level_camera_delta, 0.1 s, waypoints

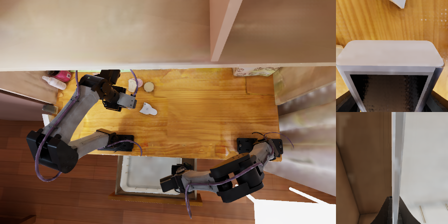R -25 924 -134, -8 99 9, -100 -9 3, 2. L -305 753 192, -1 100 -1, -21 -1 -98, 57. Camera 1037, -10 98 18, 99 10 0

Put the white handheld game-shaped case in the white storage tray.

R512519515519505496498 L499500500500499500459
